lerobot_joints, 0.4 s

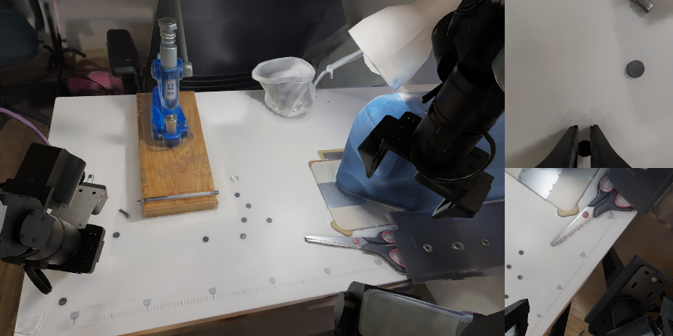R joints -25 61 69 -91 4 29, 136 -306 228, 8 -11 -99, -81 -58 1, 89. L joints -24 82 27 -14 0 -2, 241 127 14, 33 -13 -93, -36 -93 1, 8. Camera -78 7 563, 62 -27 -74, -25 -96 14
{"right_j1.pos": -24.8, "right_j2.pos": 61.1, "right_j3.pos": 68.6, "right_j4.pos": -90.9, "right_j5.pos": 4.1, "right_j6.pos": 29.3, "right_grip.pos": 99, "left_j1.pos": -23.6, "left_j2.pos": 82.5, "left_j3.pos": 27.4, "left_j4.pos": -13.9, "left_j5.pos": -0.3, "left_j6.pos": -2.4, "left_grip.pos": 9}

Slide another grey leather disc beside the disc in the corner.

{"right_j1.pos": -24.8, "right_j2.pos": 61.1, "right_j3.pos": 68.6, "right_j4.pos": -90.9, "right_j5.pos": 4.1, "right_j6.pos": 29.3, "right_grip.pos": 100, "left_j1.pos": -25.3, "left_j2.pos": 72.2, "left_j3.pos": 19.0, "left_j4.pos": -19.7, "left_j5.pos": -1.6, "left_j6.pos": -5.0, "left_grip.pos": 8}
